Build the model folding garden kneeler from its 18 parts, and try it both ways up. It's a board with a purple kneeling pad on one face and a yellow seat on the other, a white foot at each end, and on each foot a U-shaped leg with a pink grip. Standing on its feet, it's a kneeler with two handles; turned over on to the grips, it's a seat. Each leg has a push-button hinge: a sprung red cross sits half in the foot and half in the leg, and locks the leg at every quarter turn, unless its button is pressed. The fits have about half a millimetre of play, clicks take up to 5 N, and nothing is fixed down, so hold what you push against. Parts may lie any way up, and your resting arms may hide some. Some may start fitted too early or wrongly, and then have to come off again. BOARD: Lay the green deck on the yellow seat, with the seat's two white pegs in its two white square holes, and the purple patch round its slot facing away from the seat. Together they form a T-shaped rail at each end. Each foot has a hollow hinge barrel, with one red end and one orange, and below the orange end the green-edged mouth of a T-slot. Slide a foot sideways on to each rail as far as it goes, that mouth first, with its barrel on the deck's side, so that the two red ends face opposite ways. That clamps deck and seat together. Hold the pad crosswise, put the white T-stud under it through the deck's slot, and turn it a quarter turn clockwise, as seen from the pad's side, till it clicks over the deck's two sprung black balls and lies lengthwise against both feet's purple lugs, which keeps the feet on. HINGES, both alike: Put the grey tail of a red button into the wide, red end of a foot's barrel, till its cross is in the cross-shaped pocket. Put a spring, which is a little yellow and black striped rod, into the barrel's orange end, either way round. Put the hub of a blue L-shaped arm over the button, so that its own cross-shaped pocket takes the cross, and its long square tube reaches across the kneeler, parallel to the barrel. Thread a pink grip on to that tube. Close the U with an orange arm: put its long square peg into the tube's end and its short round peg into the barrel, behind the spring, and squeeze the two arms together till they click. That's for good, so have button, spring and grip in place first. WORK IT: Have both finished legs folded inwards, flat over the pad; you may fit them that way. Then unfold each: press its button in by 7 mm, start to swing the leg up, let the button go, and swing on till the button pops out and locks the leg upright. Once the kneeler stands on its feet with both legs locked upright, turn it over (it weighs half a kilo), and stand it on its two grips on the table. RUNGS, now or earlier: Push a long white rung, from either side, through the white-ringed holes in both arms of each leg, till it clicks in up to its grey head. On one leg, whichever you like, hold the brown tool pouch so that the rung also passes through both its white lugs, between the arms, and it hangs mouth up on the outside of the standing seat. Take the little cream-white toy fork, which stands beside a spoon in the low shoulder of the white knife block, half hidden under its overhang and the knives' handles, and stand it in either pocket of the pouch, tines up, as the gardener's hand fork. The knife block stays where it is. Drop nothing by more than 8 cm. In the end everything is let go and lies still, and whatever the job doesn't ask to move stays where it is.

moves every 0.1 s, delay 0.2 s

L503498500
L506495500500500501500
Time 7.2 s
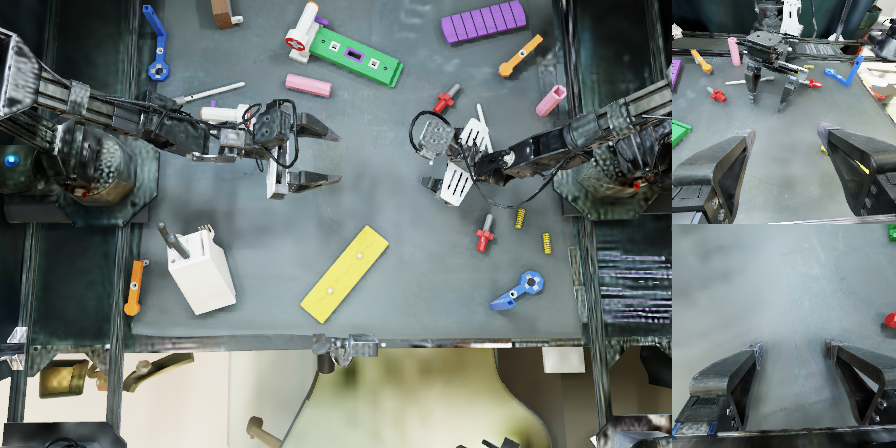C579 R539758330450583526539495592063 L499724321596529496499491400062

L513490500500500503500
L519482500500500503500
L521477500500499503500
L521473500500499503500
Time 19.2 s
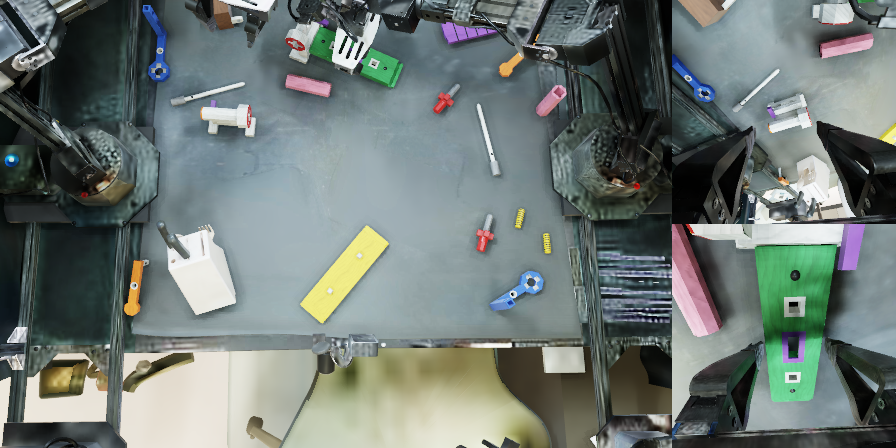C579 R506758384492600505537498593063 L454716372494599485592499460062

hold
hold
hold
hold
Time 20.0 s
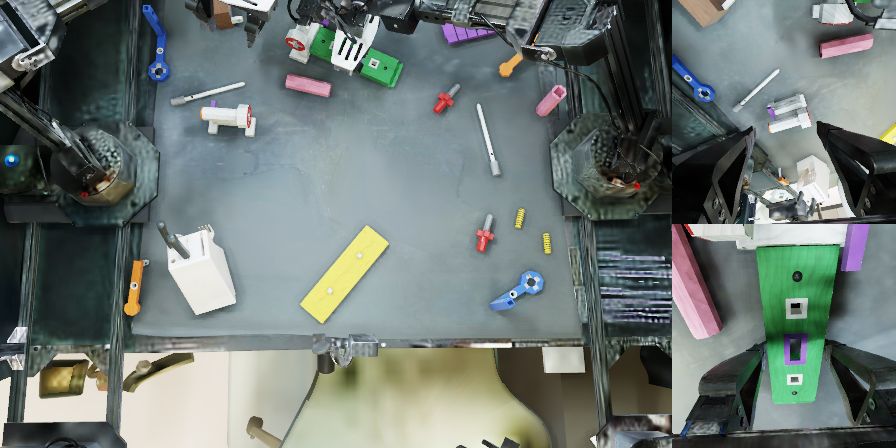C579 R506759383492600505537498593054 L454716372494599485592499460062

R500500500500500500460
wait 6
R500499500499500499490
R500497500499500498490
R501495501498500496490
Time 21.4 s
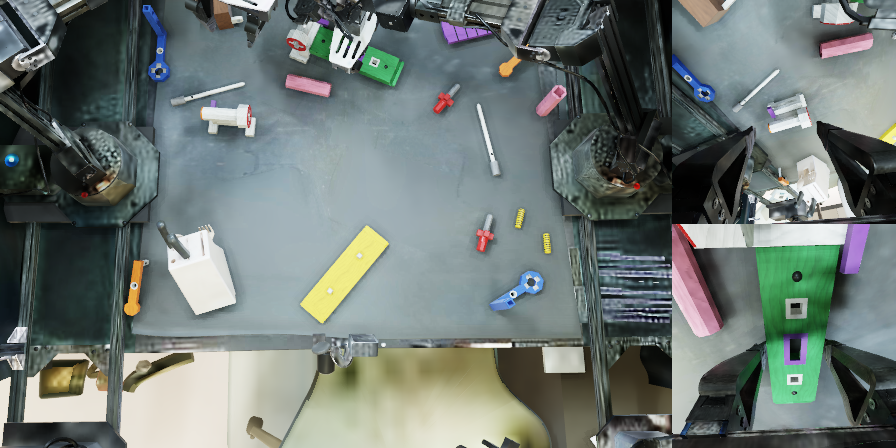C579 R506758383497600503537498593054 L454716372494599485592499460062

R502498508
R503497509500500499490
R502497508
R503497510
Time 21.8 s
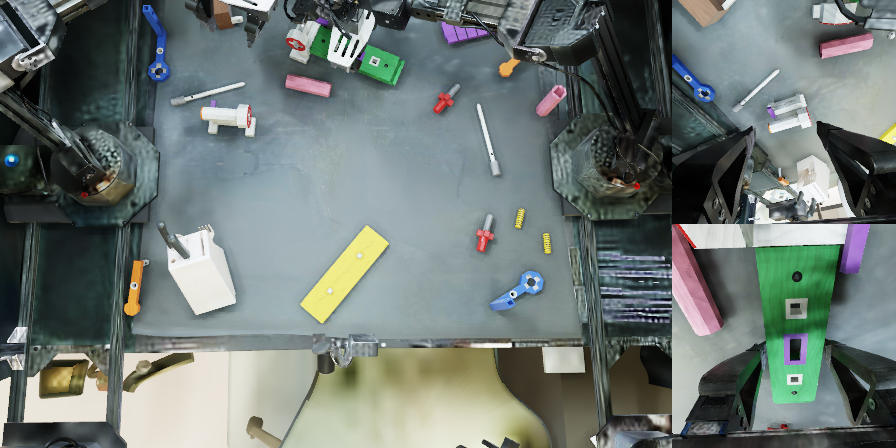C579 R506757383499600502537498593054 L454716372494599485592499460062

R504498512
R504497514
R505498516
R506498517
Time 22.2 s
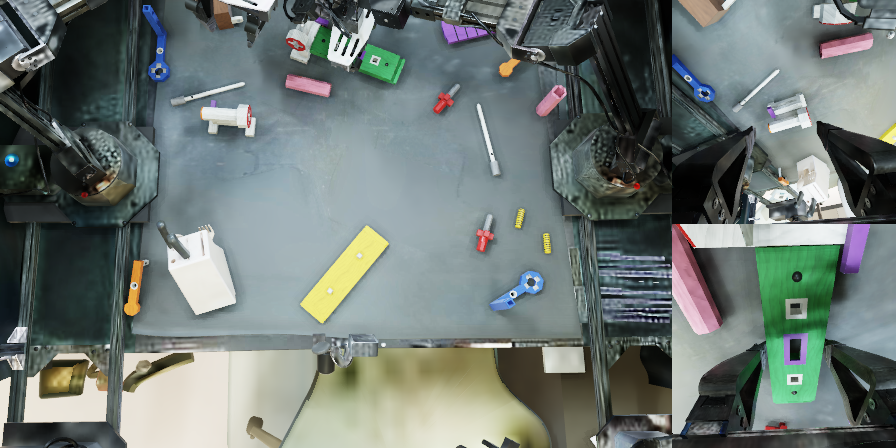C579 R506757384500600502536498593054 L454716372494599485592499460062

R505497516
R504496515
R504496515
R504496514
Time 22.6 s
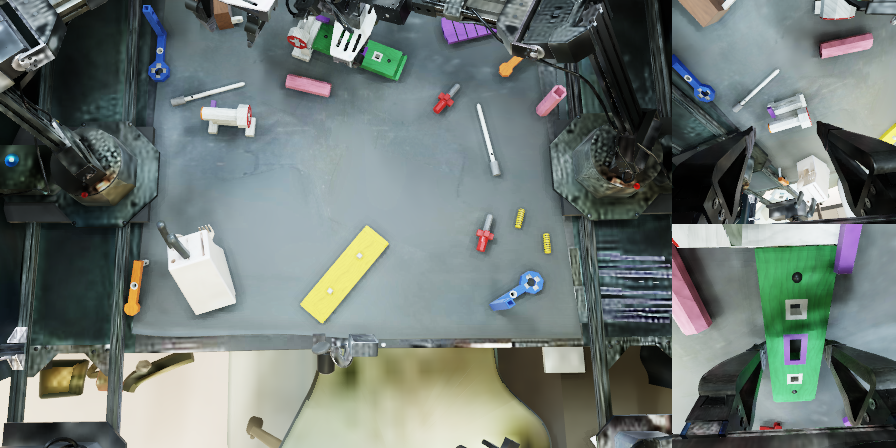C579 R508758386500600502536498593054 L454716372494599485592499460062

R504496515
R505497515
R503496514
R503495514
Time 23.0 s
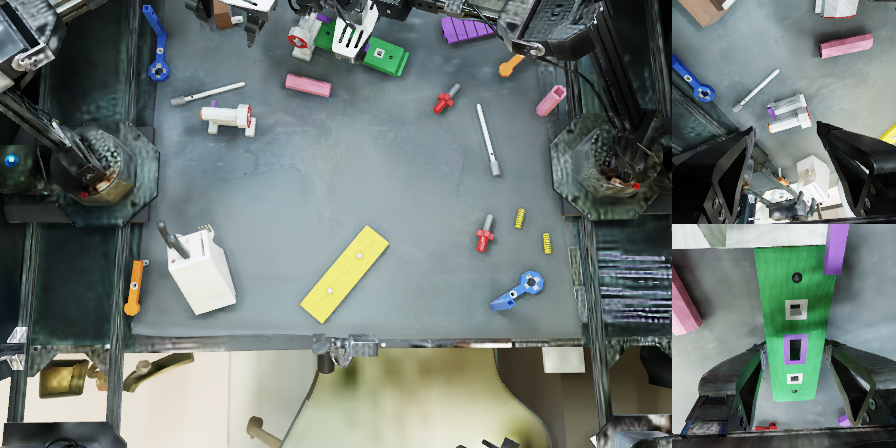C579 R509758388501600502536498593054 L454716372494599485592499460062

R503496514
R503495514
R504495514
R503495514
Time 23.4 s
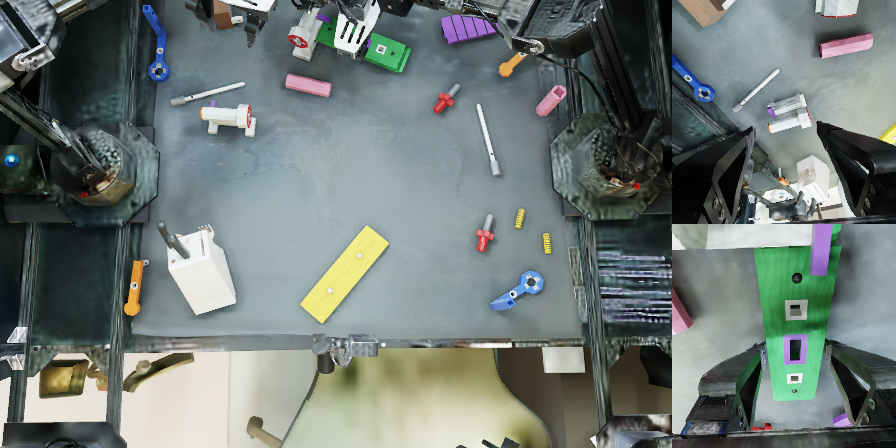C579 R509758390501600502536498593054 L454716372494599485592499460062

R502494514
R503495513
R502495513
R502495513
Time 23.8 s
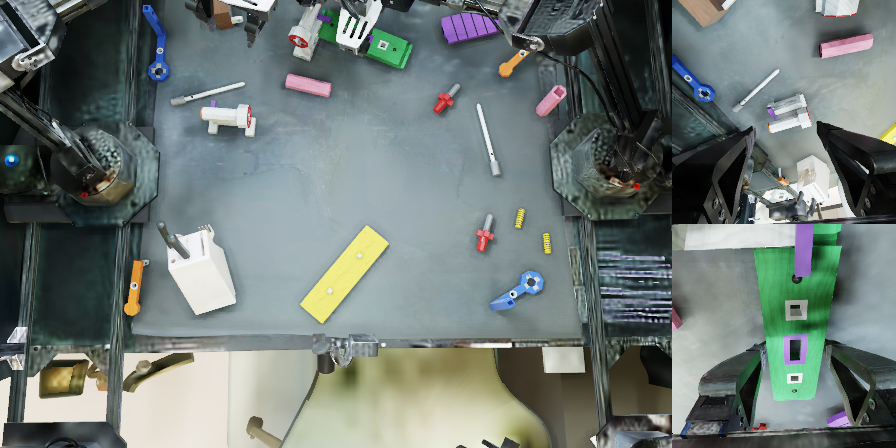C579 R510758392501600501537498593054 L454716372494599485592499460062

R503495514
R503495514
R503494514
R503495513
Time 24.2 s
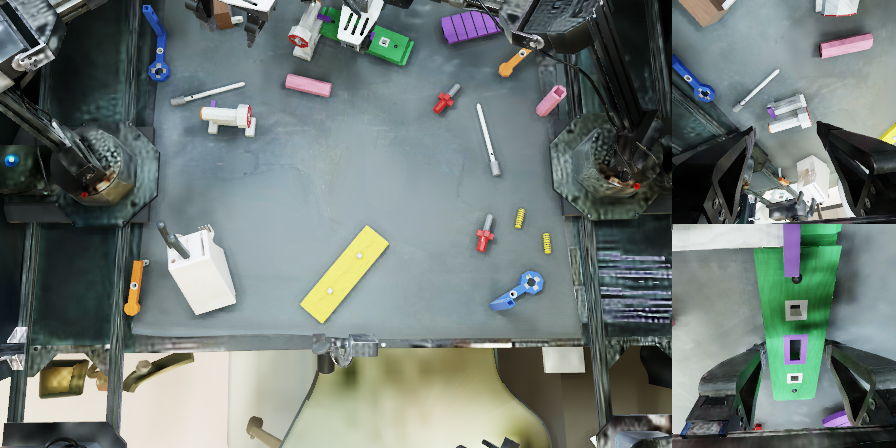C579 R511758394501600501536498593054 L454716372494599485592499460062

R502494513
R503495514
R503494514
R503495514
